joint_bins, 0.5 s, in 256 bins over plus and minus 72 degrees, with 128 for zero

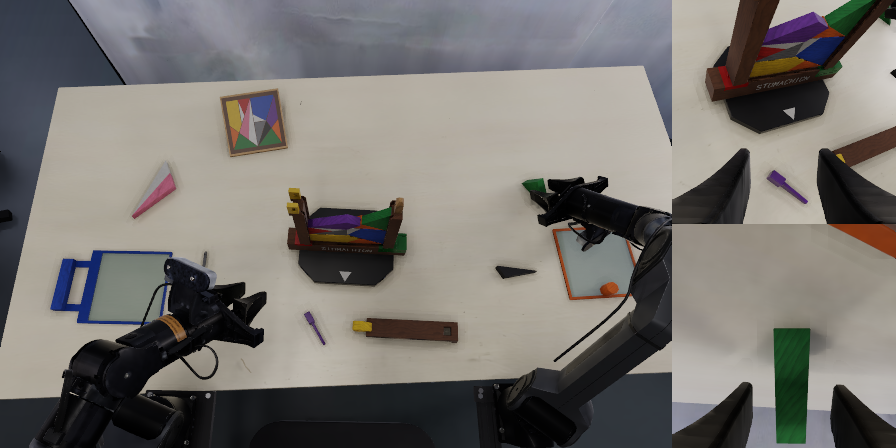R joints -37 126 -64 76 48 50, 415 -428 34, 64 40 -66, -51 86 3, 40. L joints -19 42 -28 -32 39 15, 172 139 219, 53 -55 -64, -46 -83 33, 34. Camera 7 6 907, 37 0 -93, -3 -100 -1

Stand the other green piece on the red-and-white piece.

129 130 127 130 127 128 0 128 128 128 128 128 128 88
